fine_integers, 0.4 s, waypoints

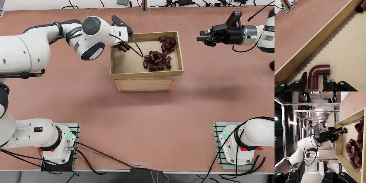R 424 -247 405, 2 100 0, 0 0 -100, 40. L 490 133 248, 37 -22 -90, -67 -73 -10, 36. Camera -55 34 1047, 32 2 -95, -1 -100 -2
42359,-24654,40502,-15744,144,-105,4042,48957,13330,24772,27811,-11195,6750,3560

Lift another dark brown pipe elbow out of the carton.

42476,-24571,40480,-15655,828,705,4071,48789,12468,27725,28038,-10388,6587,3531
